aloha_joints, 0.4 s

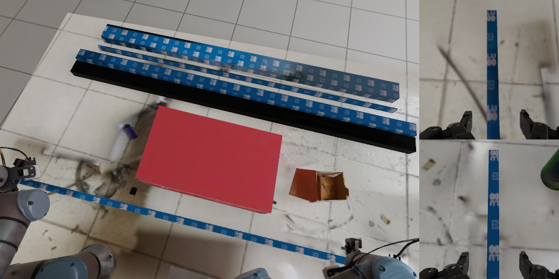R joints 40 -116 144 -128 -98 -143, 270 -491 136, 1 -22 -97, -100 -6 1, 68. L joints 115 -111 139 -124 -77 113, 207 627 138, -1 23 -97, 100 5 0, 64. Camera 277 -36 938, 32 9 -94, 28 -96 0
[2.013, -1.929, 2.431, -2.165, -1.350, 1.977, 0.73, 0.704, -2.031, 2.509, -2.233, -1.715, -2.503, 0.78]

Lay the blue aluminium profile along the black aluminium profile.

[2.013, -1.765, 2.561, -2.459, -1.350, 1.977, 0.60, 0.701, -1.854, 2.642, -2.543, -1.714, -2.506, 0.60]
